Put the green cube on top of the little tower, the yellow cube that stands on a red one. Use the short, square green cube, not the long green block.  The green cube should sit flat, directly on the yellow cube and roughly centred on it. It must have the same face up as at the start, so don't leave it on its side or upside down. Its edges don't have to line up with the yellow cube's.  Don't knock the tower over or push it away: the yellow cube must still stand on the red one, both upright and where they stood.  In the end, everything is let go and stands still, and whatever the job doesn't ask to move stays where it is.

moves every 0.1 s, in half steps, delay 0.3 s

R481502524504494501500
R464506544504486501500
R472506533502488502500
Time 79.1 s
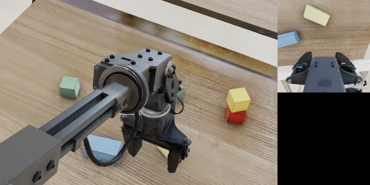C554 R506625310503599484413511548051

R469506536502488500500
R461508550504490501500
R452508560506486501500
R469508538502490498500
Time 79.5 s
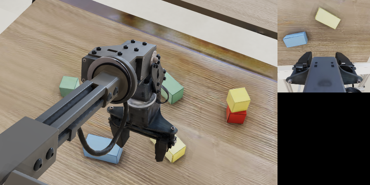C554 R501625315503599485411509544051

R467508538502490500500
R461508552504490501500
R452510560506488501500
R467510538504490501500
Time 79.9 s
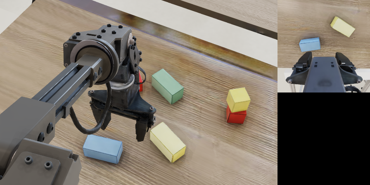C554 R493626325502599488408507539051

R467510536502490500500
R461510550504490499500
R450514558506488501500
R465512538504492501500
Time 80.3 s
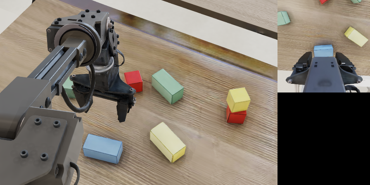C554 R487627333502600491406505534051

R467514538502492498500
R461514550504490501500
R457518549504490501500
R467516536502492500500
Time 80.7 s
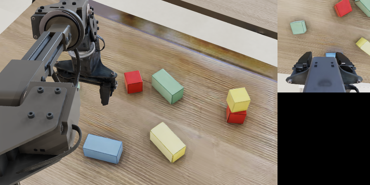C554 R480628342501600494404503529051

R474518529504492501500
R479520525504490499500
R481518522502490498500
R484516518502492500500
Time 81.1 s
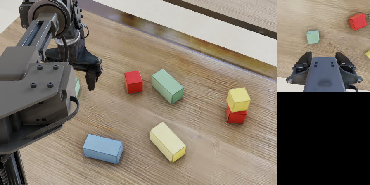C554 R473631351500600497403501524051

R488514515504494501500
R493510509
R495512505
R497516506
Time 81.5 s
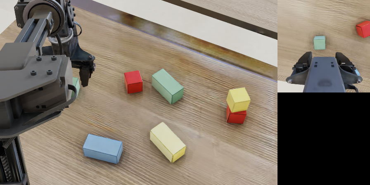C554 R470633355499600499402500522051

R498518504
R498518502
R498514500
R498510500
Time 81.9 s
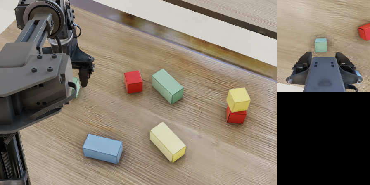C554 R469635355499600500402499521051

R498506500
R498506500
R498504500
R498504500
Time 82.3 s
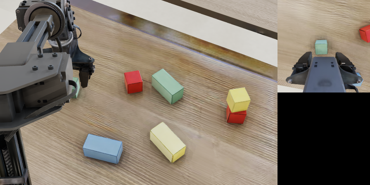C554 R469636356499600500402499521051

R498504500
hold
hold
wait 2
R500512502
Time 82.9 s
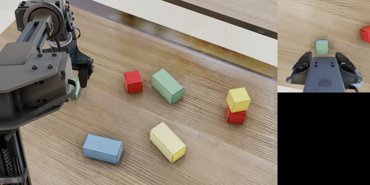C554 R469636356499600500402499521051

R496524501
R498528498
R499526496
R500520498
R500516498
R500516498
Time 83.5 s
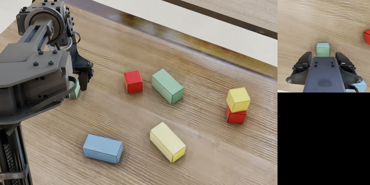C554 R469640357499600501402499520051

R500516498
R500518498
R500514498
R501506496498500500460
